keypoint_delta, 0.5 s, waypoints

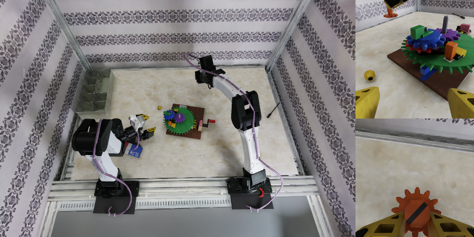R 127 850 770, -12 71 69, 99 0 17, 20. L -144 871 474, 82 18 55, 55 3 -83, 65. Camera 957, -1 87 50, 100 1 0

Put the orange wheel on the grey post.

R461452439503500497478500496
